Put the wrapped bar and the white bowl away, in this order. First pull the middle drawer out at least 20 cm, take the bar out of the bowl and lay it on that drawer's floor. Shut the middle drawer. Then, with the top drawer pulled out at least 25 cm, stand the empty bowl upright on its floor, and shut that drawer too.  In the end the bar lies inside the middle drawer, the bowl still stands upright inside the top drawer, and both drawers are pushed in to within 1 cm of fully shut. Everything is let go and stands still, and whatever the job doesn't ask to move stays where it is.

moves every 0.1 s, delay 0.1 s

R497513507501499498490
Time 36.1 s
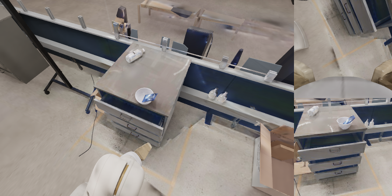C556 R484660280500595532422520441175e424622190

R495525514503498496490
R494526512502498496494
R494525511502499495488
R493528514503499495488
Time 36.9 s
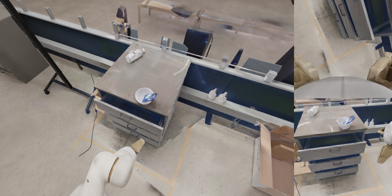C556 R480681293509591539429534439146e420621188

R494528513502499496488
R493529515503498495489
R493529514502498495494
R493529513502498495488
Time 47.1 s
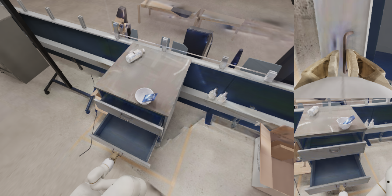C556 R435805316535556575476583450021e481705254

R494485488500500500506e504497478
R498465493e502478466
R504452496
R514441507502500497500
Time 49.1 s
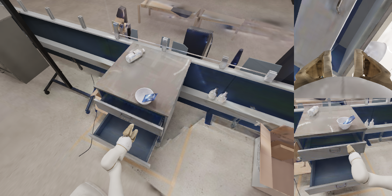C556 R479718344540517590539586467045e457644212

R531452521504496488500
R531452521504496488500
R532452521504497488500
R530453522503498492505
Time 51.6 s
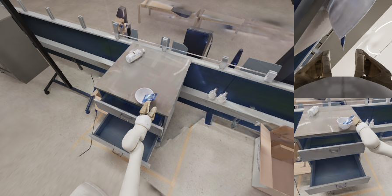C556 R507678366536500593561576476050e458644217

R506503527e512514521
R506504527e512515521
R507506525
R506505524
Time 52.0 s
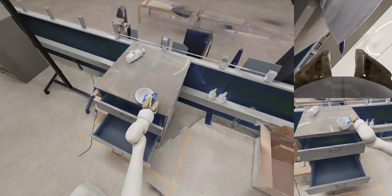C556 R510678375536500593561576476050e462648225

R502504515500500500460
R498503507500500500460
R499503502499500500464
R500502501499500501483
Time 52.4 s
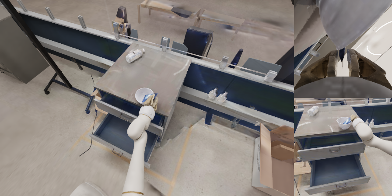C556 R512679380536500593561576476012e463649230

R499501501500499501494
R498501501
hold
hold
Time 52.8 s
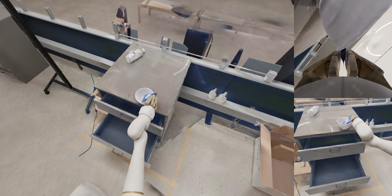C556 R511679380535501594561576476005e463649230

R504491499
R508481497
R509469493
R505464492
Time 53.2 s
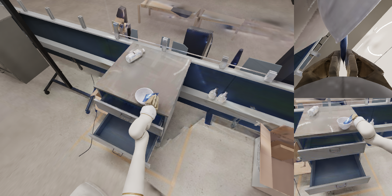C556 R514675379535502594560577476005e462647229

R498463483
R490464476
R490471476
R493476480
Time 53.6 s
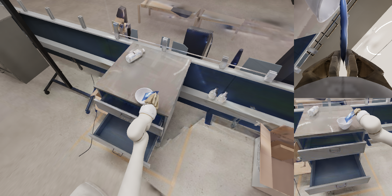C556 R512663373535502594560576477005e456641223

R496488489
R499494495
hold
hold
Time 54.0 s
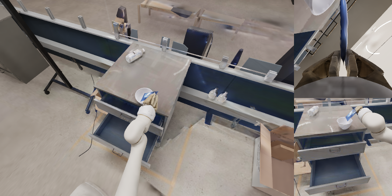C556 R511658369535501594560576477005e452637218

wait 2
R491506489497501504496
R481512479495502508496
R476507479495502506496
R475505480495502506496
R475508479495501508496
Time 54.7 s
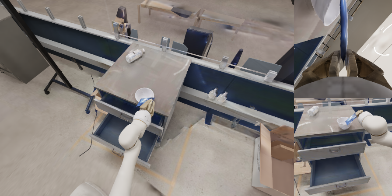C556 R505665361538512592550581469005e445631213

R473507479495501508496
R475511479495502508496
R473513481495501508496
R475515482494501508496
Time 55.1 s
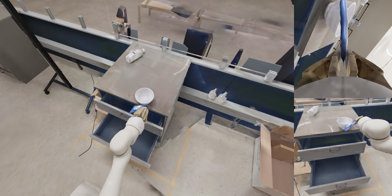C556 R496671351538525589537584461005e436625207

R477517484494501508496
R477520487495501508496
R478523488495501508496
R481526490495501506496
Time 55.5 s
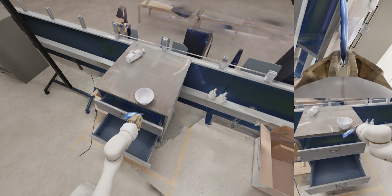C556 R488681344536537585524585453005e431622203

R483528492496501505496
R484531493497501505496
R488533494497501505496
R491537496496501505496
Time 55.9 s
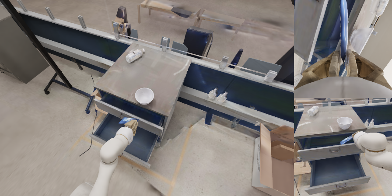C556 R481692340534544583517584448005e430622202

R492538497496501505496
R492538499497501505496
R493538499497501505496
R493540499496501505496
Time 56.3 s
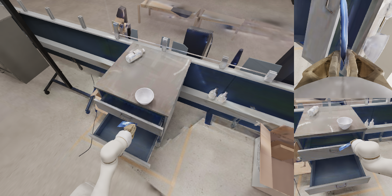C556 R478706339532550580510583445005e433624206

R494540500496501505496
R493539500496500505496
R493539500496500505496
R492539500496501505496
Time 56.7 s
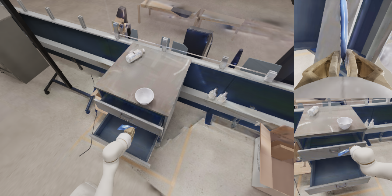C556 R475721339530556577504580441005e439627212

R492540500496501505496e521516514
R492540500497501505496e522517513
R496541497497502505496
R494541498496501505496
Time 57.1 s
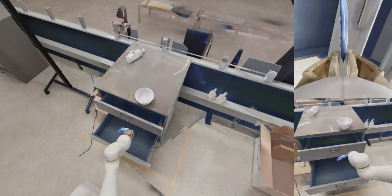C556 R472735339527561575498578437005e446632217

R491539500496500506496
R491539500497501505496
R491539501497501505496
R491541500496501506496
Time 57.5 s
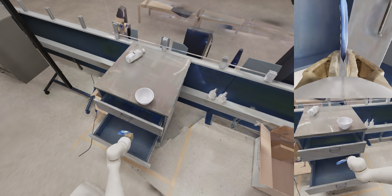C556 R470750339524566571491575434005e452638224

R492540501496501505496
R491539503497500505496
R491539504497500506496e521526517
R494539505497501506496
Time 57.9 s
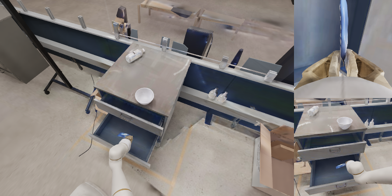C556 R468765339521570568485571431005e460646231

R497540506497501505496
R497540506497501504496
R498540509498500503496
R499539511
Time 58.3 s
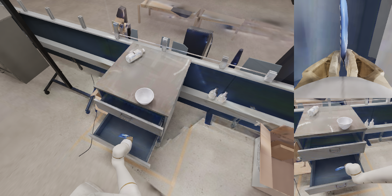C556 R467779342517574565480568429005e467656238

R500539510
R501539511
R503539513
R503538514
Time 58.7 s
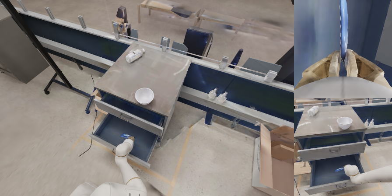C556 R469793347517574565480568429005e473669246

R503537514
R503537515e511537516
R503537515e510538515
R502533511
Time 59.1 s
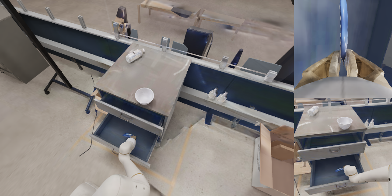C556 R472806353517574565480567429005e477681253

R501528509
R500522507
R499519505
R499512503499500500530
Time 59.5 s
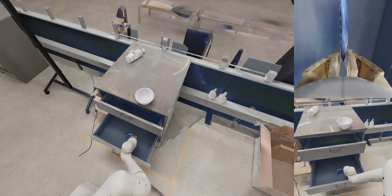C556 R473816356517574565479567429005e479690257

R498506501499500500530
R498502502500499500521
R499501501
hold
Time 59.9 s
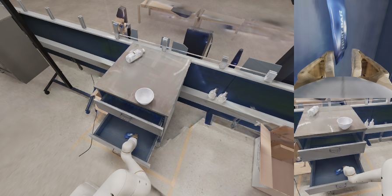C556 R473818357516574565479567429034e479692258

hold
hold
R497489493
R495477485
R495462478
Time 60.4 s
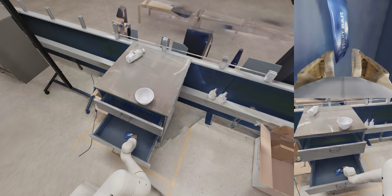C556 R471816355516575564480566428034e479690256

R494454473
R493452469502503499494
R491453467502505498494e493468456
R490456465502505498491e491470456
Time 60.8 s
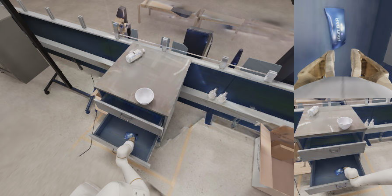C556 R467800343517574565478567429030e476676244

R491457465503505499494
R493464471502504499494
R496472478501503499500
R499484489
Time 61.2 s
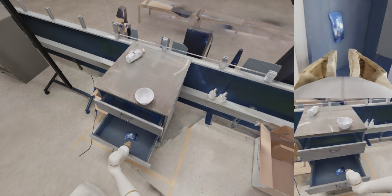C556 R462785331522573565475569432021e473666230

R501493497
hold
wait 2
R493499486501502500492
R488499472501503499492
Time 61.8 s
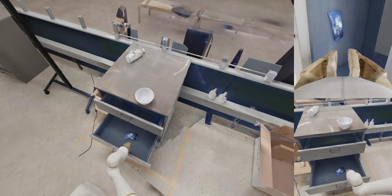C556 R462782328523572565474569433019e471663226

R490500469501503499500
R490500469501504500494
R489502467501504500494
R489503467501503499500
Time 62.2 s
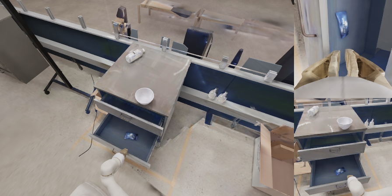C556 R456782316527571565471571435007e471664220

R490515473502502499496
R491527478503502499500e520538494
R490533480502502500500e522544498
R492537487502501501500
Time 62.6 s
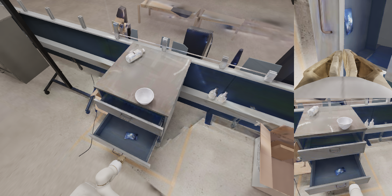C556 R454788306531567567472574439000e475672216

R495539494502500501500
R496541495502500501500
R498536504502500500500
R501533511
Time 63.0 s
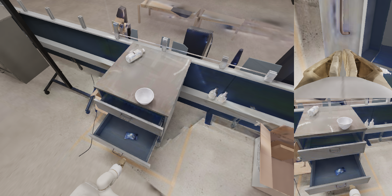C556 R453801304532564570473577443000e482689218

R505521520
R508511524
R512503530
R513502532
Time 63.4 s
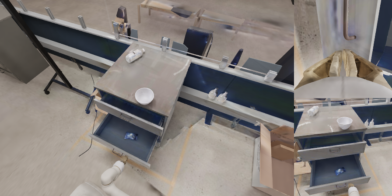C556 R456809311532564570472577443000e485697225

R515498535e500502515
R515498535e500501515
R516499535
R515499535
